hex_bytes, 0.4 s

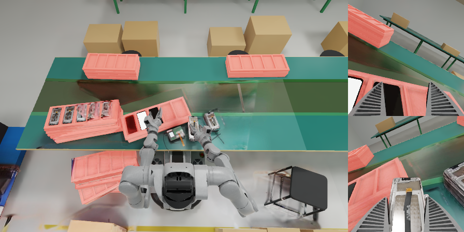R 144 1327 655, -25 50 83, 93 35 7, 73. L -158 1297 771, 2 31 95, 88 -45 13, 85. Camera 1461, -1 87 49, 100 1 0

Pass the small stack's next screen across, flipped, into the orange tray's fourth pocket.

97668F78E9E982CB1C7078218FC7045B67E854C481
